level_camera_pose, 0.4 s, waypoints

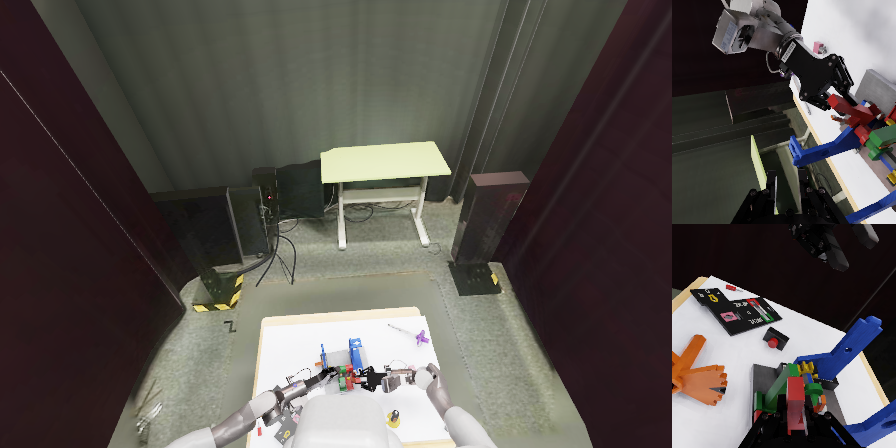R 42 1274 401, -95 29 6, -7 -42 91, 14. L -38 1145 388, 78 37 50, -32 93 -18, 21. Camera 1386, -2 71 71, 100 3 0
R510819350405529506493458591014 L491786347578537550468593482021

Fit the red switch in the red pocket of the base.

R507825350405531504490460591000 L482800339572523565457589517020
